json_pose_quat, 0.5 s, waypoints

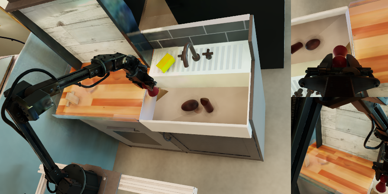R 337 -107 155, 5 -2 -100, 16 99 -1, 30. Camera 21 -500 792, 34 49 -80, 23 -87 -43
{"arm": {"position": [0.337, -0.107, 0.155], "rotation": [0.024, 0.079, 0.997, -0.009], "gripper": 0.030}}

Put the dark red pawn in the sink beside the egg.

{"arm": {"position": [0.326, -0.143, 0.063], "rotation": [0.020, 0.098, 0.995, -0.009], "gripper": 0.000}}
